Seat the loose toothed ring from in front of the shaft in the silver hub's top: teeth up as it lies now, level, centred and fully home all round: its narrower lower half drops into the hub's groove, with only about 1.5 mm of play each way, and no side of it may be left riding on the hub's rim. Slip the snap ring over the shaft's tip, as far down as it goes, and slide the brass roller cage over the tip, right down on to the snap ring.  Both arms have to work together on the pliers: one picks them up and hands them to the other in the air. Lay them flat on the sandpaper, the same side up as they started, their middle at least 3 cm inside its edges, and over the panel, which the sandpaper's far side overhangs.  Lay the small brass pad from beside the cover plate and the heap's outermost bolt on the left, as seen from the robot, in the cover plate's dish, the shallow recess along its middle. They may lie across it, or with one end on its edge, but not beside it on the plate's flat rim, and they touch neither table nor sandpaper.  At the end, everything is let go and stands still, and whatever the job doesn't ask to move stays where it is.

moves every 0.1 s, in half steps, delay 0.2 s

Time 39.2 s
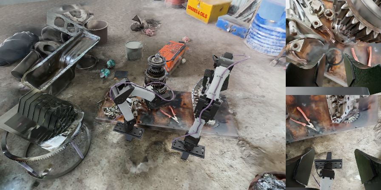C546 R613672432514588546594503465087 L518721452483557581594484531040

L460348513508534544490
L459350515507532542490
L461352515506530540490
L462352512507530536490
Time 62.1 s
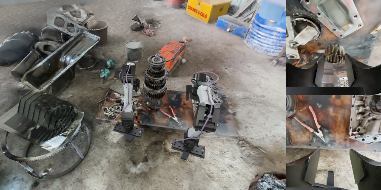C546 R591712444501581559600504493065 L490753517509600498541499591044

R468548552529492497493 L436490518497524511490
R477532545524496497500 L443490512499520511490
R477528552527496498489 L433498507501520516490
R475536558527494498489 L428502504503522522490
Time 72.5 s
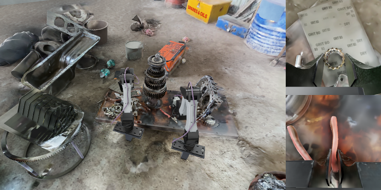C546 R569770463483558580598503519013 L454762532448555566581505559045

L529372499511516501490
L539378490508522499490
L536404495508520499490
L539402496508520498490
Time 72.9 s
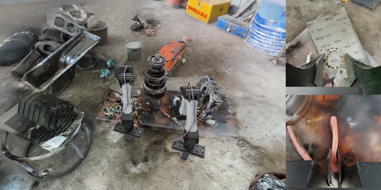C546 R569770463483558580598503519013 L456749531451553569583504556045

L542400493508522498490
L546388485508526499490
L539398492510522499490
L540394494510522499490
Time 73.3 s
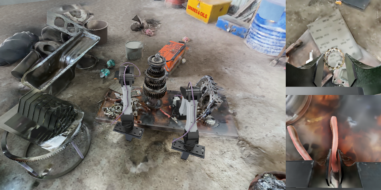C546 R569770463483558580598503519013 L460738528457553573587504549045

L543398490508524499490
L547392483508526499490
L541402489510522499490
L540400487510522499490
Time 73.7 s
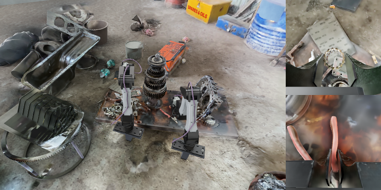C546 R569770463483558580598503519013 L464729526462553576591504542045

L543402482508524498490
L548390479508528498490
L543396489511524496490
R500468500 L548372487514526498490
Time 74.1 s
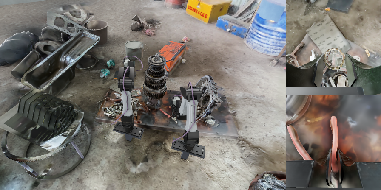C546 R569770463483558580598503519013 L468718522470554579594504534045

R500438500 L557352482514530498490
R500440500 L549364491514526498490
R501412491504496501490 L555340487520530496490
R502402474500494500490 L557336480518532496490
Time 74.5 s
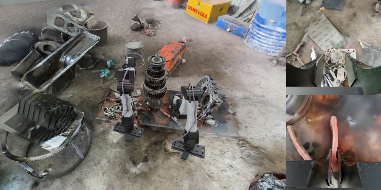C546 R568765463483558579598503519013 L473708519477554581597504525045

R503384449498488501490 L566328469514536498490
R501412462501488502490 L555352476514530498490
R501424445496484501490 L554350472516530497490
R497434430488482502490 L555354462511532496490
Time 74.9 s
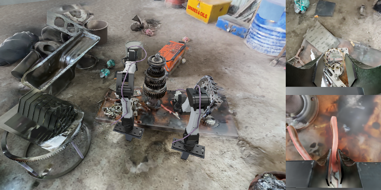C546 R569745461481555581597501523013 L480689517488551585599503513045

R495408420490480503490 L565338454510536497490
R493422446497482503490 L556356463513530496490
R490424449495482504490 L558354457515532495490
R488418449492480502490 L559362448510534497490
